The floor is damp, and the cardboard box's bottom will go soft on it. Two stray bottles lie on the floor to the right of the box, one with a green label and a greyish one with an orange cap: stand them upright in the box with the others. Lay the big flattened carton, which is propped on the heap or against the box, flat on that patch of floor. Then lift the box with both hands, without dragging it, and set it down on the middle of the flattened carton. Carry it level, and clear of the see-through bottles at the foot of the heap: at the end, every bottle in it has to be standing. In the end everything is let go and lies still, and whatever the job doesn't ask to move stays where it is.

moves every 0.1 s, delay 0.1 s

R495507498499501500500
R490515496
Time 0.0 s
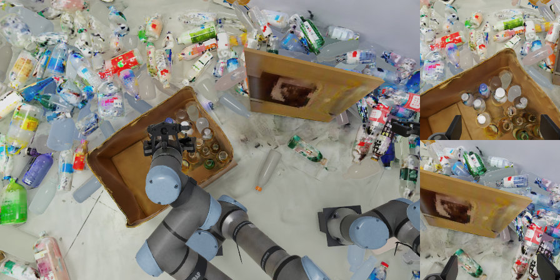C581 R648736303495587549600502507088 L467735288495587549600501508087

R476535492497505501500
R464553487496507501500
R452569484495509501500
R444580481495511501500
R440587479494511501500
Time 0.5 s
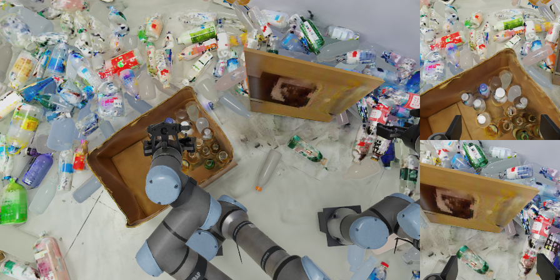C581 R640747300497589546600503502088 L467735288495587549600501508087

R438590478494512501500
R437592477494512501500
R436592477494512501500
R436592477495512501500
R436593477495512501500
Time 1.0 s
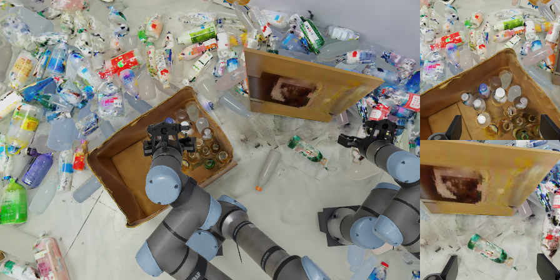C581 R622774294501592540599504490088 L467735288495587549600501508087

R436593476495513500500
R437593476495513500500
R437593476494513500500
R437593476494513500500
R437594476494513500500
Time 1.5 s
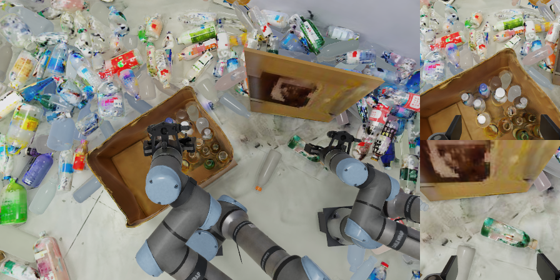C581 R602801287505594535597503476088 L467735288495587549600501508087

R437594476495513500500
R438594476495513500500
R438594476495512500500
R442596477495512500500
R446597479496511499500
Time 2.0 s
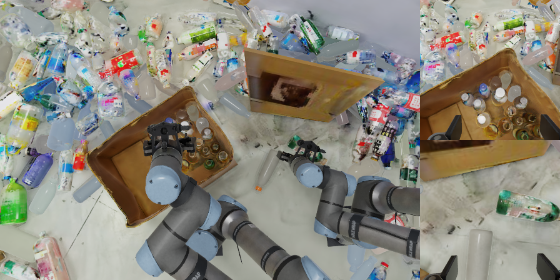C581 R583829281509595528593502463088 L467735288495587549600501508087

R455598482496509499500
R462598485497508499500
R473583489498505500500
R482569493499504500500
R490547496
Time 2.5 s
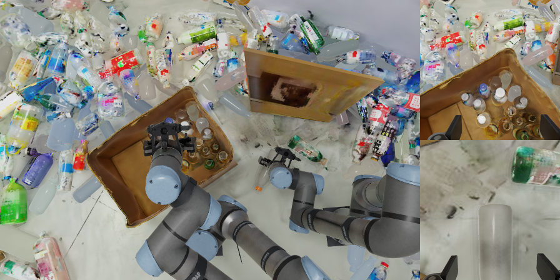C581 R570857276513596524589499455088 L467735288495587549600501508087

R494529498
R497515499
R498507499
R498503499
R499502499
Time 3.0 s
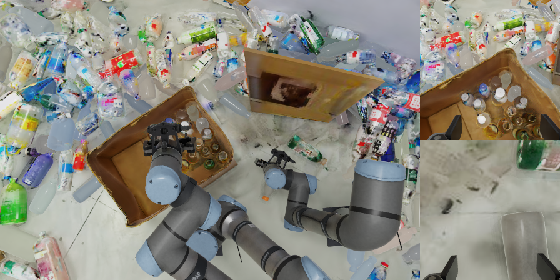C581 R568866275513596523589499453088 L467735288495587549600501508087

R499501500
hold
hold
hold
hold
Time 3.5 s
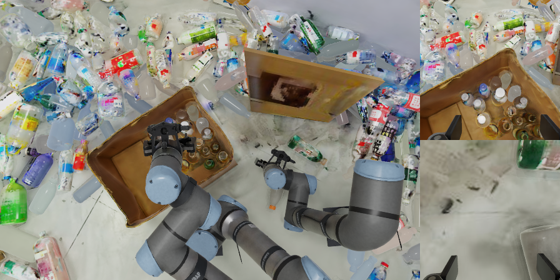C581 R568867275513596523588499453088 L467735288495587549600501508087

R502500494497498501500
R506500488494497502500
R515500474488493504500
R524500462483491506500
R530500452479488508500
R534501446476486510500
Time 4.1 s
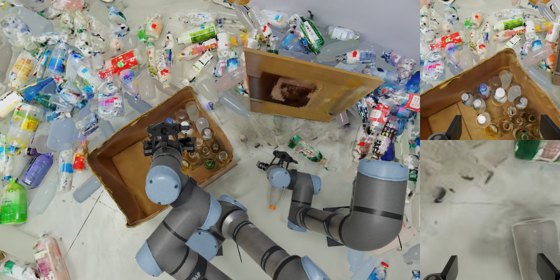C581 R571867270509598515591498458088 L467735288495587549600501508087

R532505448477487510500
R529510453479488509500
R521520465485491507500
R515529476490494505500
R510536485494497503500
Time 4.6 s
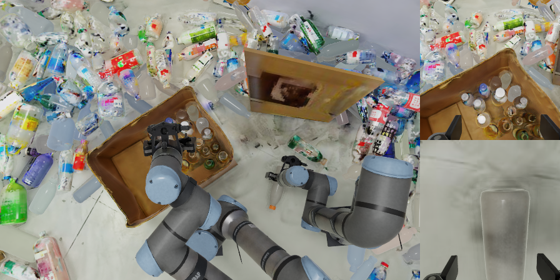C581 R579869255499600494595499470088 L467735288495587549600501508087

R506541492497498501500
R504537496
R503532498
R501522499
R501513500
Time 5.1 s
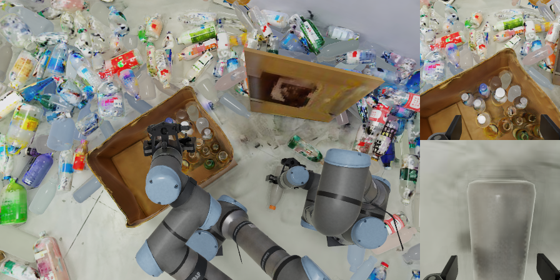C581 R581880253498599490596499472088 L467735288495587549600501508087

R500507500
R500503500
hold
hold
hold
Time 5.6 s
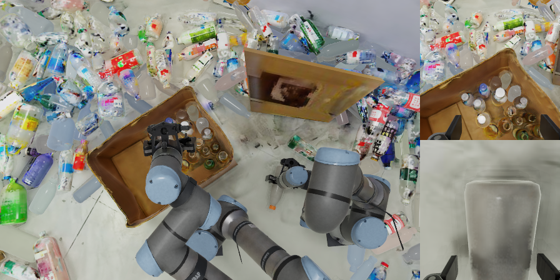C581 R581883253498599490596499473088 L467735288495587549600501508087

hold
R500500500500500500460 L500500500500500500474
R500500500500500500460 L500500500500500500474
R500500500500500500460 L500500500500500500474
hold
R500499500500500500460 L500500500500500500489
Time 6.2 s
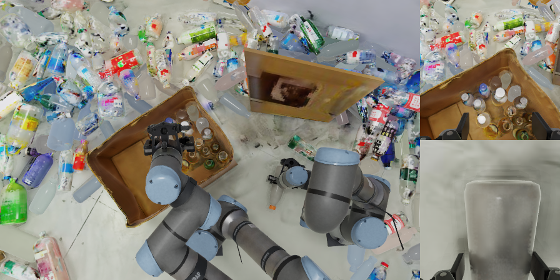C581 R581883253498599490596499473067 L467735288495587549600501508067

R500499500500500500460
R501488502500502501460
R501480504501503502460
R499461512503508505460
R496444520505512507490
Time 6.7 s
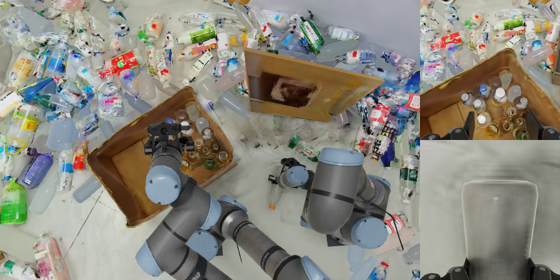C581 R581880253497599490596500471055 L467735288495587549600501508061

R492431534508519512490
R489423546510526517490
R486421558511532522490 L507499504498499499500
R484421567512537526490 L514498509497498499500
R482420572511540530490 L532494520492495497500
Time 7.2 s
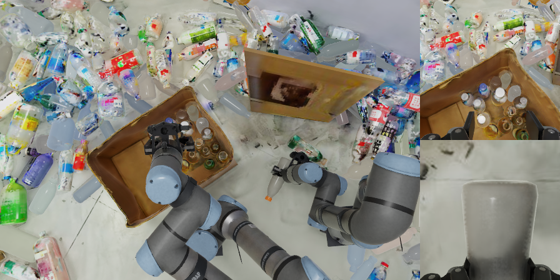C581 R577861264482598501587516453055 L468735289495587548600501508061

R481420575510542533490 L548491531488492495500
R479417573508542536490 L564488541484489494500
R478415571506541538490 L575487549482486493500
R476411567504540541490 L583486553480485493500
R475408563502538543490 L588486556479484493500
